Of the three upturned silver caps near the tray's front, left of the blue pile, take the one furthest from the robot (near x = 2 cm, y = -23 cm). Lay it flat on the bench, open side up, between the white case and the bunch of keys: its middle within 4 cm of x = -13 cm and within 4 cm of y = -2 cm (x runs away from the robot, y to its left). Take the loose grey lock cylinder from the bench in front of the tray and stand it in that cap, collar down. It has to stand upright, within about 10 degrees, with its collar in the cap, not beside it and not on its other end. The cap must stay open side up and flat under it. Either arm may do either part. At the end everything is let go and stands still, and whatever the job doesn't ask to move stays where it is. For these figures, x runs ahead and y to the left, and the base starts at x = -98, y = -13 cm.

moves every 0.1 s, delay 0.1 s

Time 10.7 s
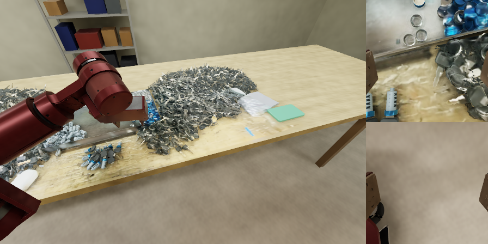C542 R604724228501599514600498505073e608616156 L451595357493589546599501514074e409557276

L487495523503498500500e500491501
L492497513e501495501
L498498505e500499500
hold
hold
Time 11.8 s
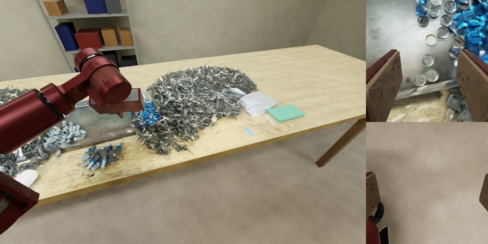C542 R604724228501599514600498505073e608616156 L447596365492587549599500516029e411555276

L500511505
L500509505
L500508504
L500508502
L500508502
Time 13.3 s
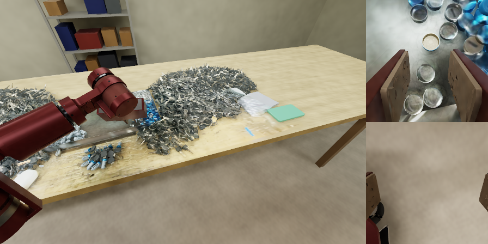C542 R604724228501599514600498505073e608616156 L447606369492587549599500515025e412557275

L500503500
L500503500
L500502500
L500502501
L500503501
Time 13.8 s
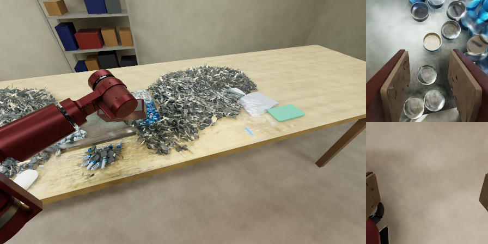C542 R604724228501599514600498505073e608616156 L447607369492587549599500516025e412558275

L500503500
L500502500e498495501
L500502501e498495501
L499502501
L500502500
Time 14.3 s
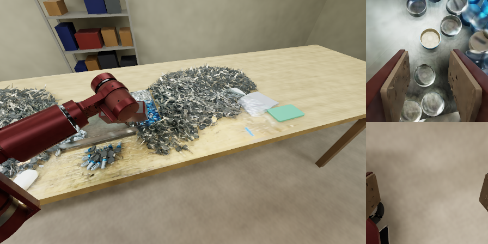C542 R604724228501599514600498505073e608616156 L448609369492587549599500515025e413557275

hold
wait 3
L500500500500499499494
L500500500500499500494
L500500501500500500489
L500500500500500499489
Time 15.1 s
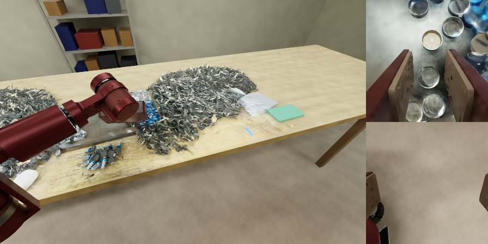C542 R604724228501599514600498505073e608616156 L447609369492587549599500516016e412557275

L499500500500500500492
L500500500500500500494
L500500500500500500495
L500494500500500500504
L500488500
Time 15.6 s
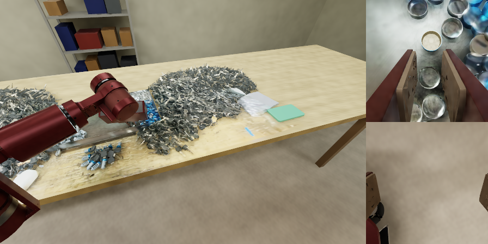C542 R604724228501599514600498505073e608616156 L447609369492587549599500516015e412557276

L500489500
L500489500
L499487499
L499486499
L499486499
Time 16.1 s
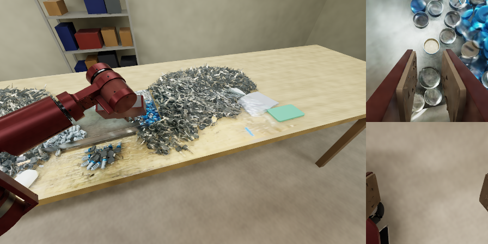C542 R604724228501599514600498505073e608616156 L447602369492587549599500516015e412554276

L499486499
L500486500
L500486500
L499486499
L499492499
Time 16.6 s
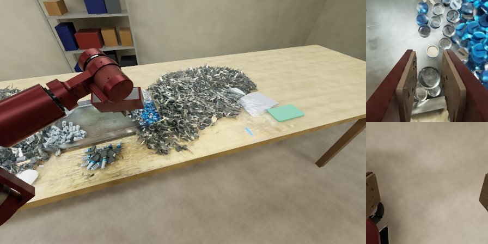C542 R604724228501599514600498505073e608616156 L446596368492587549599500516015e412550277

hold
hold
hold
L499501499e500500500
L497502496499500500500e495502500
L493504493498500499500e488504500
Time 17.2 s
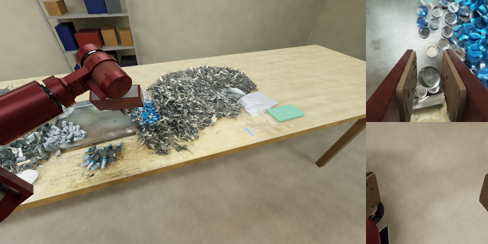C542 R604724228501599514600498505073e608616156 L446594368492587549599500515015e409550277

L489505489e479507500
L485506484499499499500e472510499
L481507480498498498500e468511498
L477507477e464512496
L474506473499499499500e462513493
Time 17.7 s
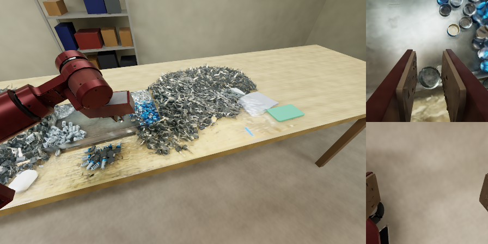C542 R604724228501599514600498505073e608616156 L439597360494588547599498517015e397554276

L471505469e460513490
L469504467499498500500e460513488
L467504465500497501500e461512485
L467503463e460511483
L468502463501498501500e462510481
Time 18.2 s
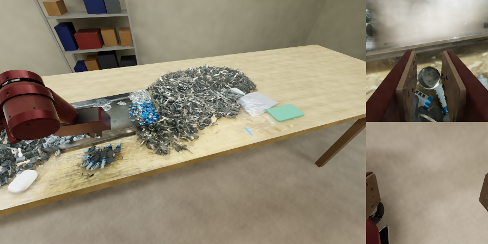C542 R604724228501599514600498505073e608616156 L422599339493589546598498520015e374561269

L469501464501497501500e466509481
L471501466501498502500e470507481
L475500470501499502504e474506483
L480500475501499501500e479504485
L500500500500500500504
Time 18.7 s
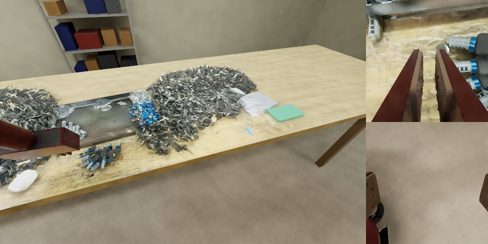C542 R604724228501599514600498505073e608616156 L408599322489587547597500523006e360565261

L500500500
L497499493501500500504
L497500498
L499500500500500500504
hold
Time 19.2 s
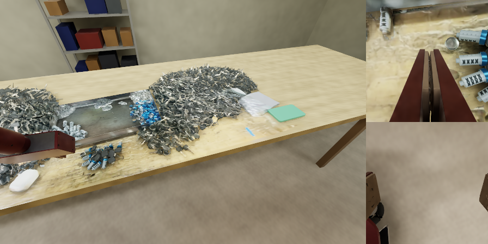C542 R604724228501599514600498505073e608616156 L408599322489587548597499523000e358565259

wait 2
L501502504503500501525
L502504507506499502525
L502505507506499501506
L502504506505500501500
L501504505504500501500
L501503505504500501500
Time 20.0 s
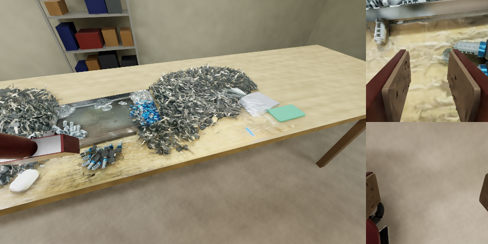C542 R604724228501599514600498505073e608616156 L409601326487582556597499524025e359568258

L500502504503500501500
L500502504503500501500e504510498
L501503504503500501500e504511498
L502503503503500501500
L501502503
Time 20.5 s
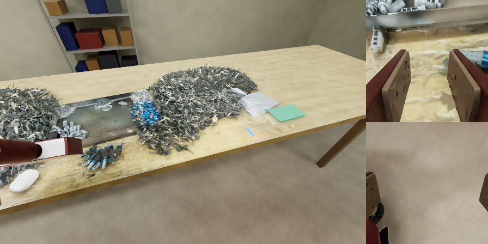C542 R604724228501599514600498505073e608616156 L409602328484578561597500525025e359571257

L501502503502500500500
L501501502503500500500
L500502502
L500502502501500501500
L501501502502500501500e505509499
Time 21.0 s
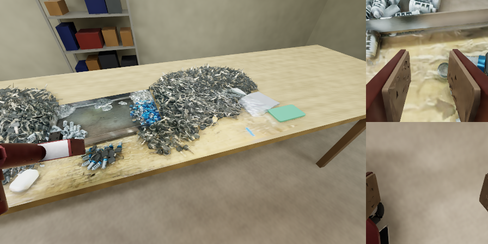C542 R604724228501599514600498505073e608616156 L410603329484575564597500524025e360573257

L501501502e504510498
L501502501501500500500
L500501502502500501500
L500501502
L501502502502500500500
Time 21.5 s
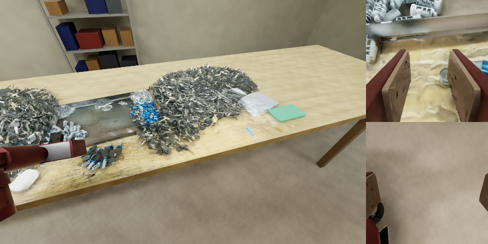C542 R604724228501599514600498505073e608616156 L409603330483573566597500525025e361576256

L501501502
L500501502501500500500
L500501502502500501500e504509498
Le505509498
hold
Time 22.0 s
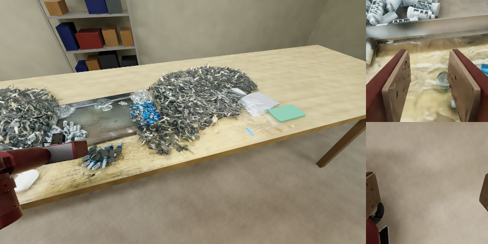C542 R604724228501599514600498505073e608616156 L410604331483571568597500524025e361577255

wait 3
L500502500
L500503501
L499503501
L499502501
L499502501
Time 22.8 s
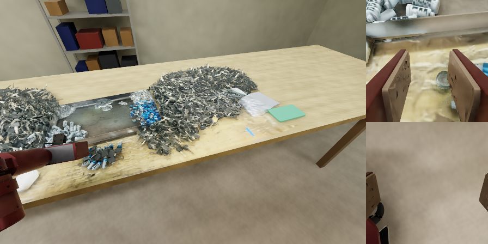C542 R604724228501599514600498505073e608616156 L410605331483571568597500524025e362579255

L500502500
L500502500e503507498
L499502501e503508498
L500503500
L500503500
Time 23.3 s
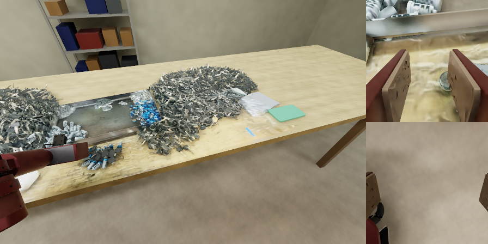C542 R604724228501599514600498505073e608616156 L409606331482571568597501524025e362581254

L499503501
L499502501
L500502500
L500502500
hold
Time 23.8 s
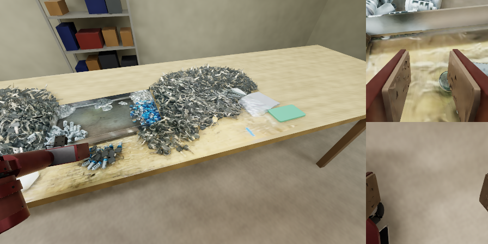C542 R604724228501599514600498505073e608616156 L410607332483571568597500524025e362581254

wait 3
L500501500
L499502500
L499502500
L500502500
L500502500
hold
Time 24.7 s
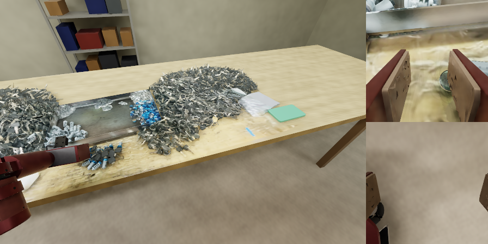C542 R604724228501599514600498505073e608616156 L410608332483571568597500524025e362582253

hold
Le503505499
Le503505499
hold
hold
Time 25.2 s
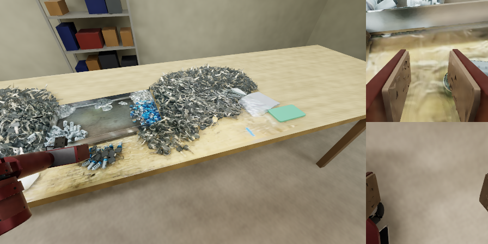C542 R604724228501599514600498505073e608616156 L409608332483571568597500524025e362583252

hold
L498501500
L496501499
L496500499
L496500499
L497500499
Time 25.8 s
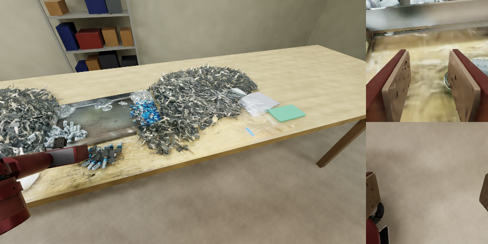C542 R604724228501599514600498505073e608616156 L408609331482571568597500525025e361583252

L497500499
L497500498
L497500499e502507496
L498500499e502507497
L498501499
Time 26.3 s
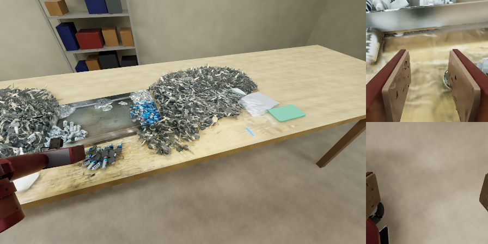C542 R604724228501599514600498505073e608616156 L406609331483571568597500524025e360584250

L498501499
L498500499
L498500499
L498500499
L498500499
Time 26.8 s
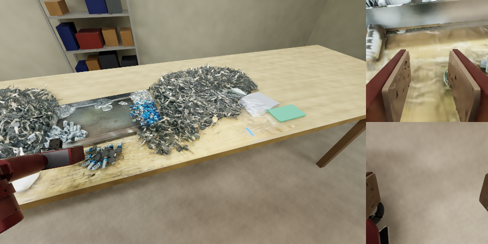C542 R604724228501599514600498505073e608616156 L405609330482571568597500525025e360585250

L498500499e502507497
L498500499e503507497
L498501499
hold
hold
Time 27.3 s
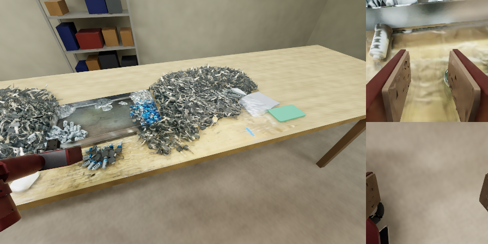C542 R604724228501599514600498505073e608616156 L404609330482571568597500524025e360586249

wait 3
L500496500
L501493500
L503496501497500499500
L504499501494500498500
L503499502494500498500
L503499502495500499500
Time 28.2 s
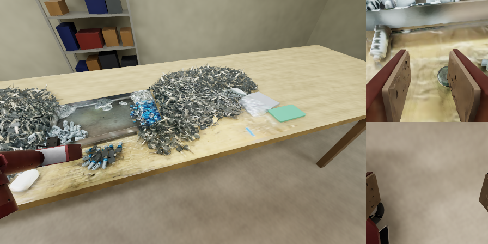C542 R604724228501599514600498505073e608616156 L405608330484576563597500524025e362584251

L503500501495500499500
L503500501495500499500
L502499501e506502503
L502499501498500499500e505503502
L502501501497500499500
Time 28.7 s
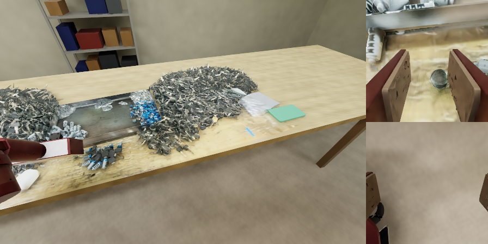C542 R604724228501599514600498505073e608616156 L406607331485580557597500525025e365583255

L502500501497500499500
L503500501497500499500
L503500501497500499500
L502500501497500499500
L502500501497500499500
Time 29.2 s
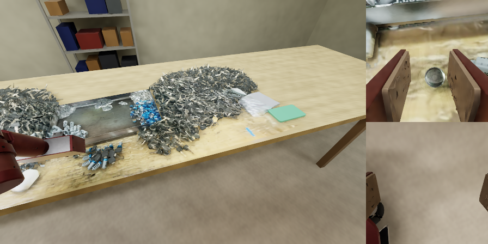C542 R604724228501599514600498505073e608616156 L407608331487584552597500525025e367582257

L503500501496500499500
L503500501496500499500
L502500501
hold
hold
